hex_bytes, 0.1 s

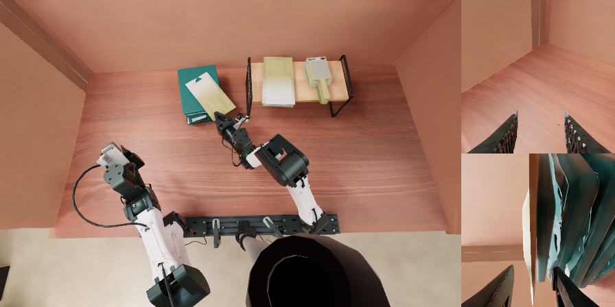R -75 798 428, -59 2 81, 1 100 -1, 31. L -400 677 230, -58 28 77, 80 0 60, 39. Camera 900, -2 95 31, 100 2 0

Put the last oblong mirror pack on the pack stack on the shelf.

8038077FF7FB7F67F9FFF800800800800800800915
